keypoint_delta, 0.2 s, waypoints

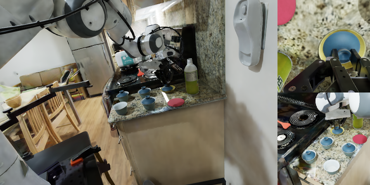R 93 341 847, 6 100 5, -63 0 78, 27. Camera 393, -9 38 92, 97 23 0

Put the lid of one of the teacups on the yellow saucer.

R504510505483500521517500480
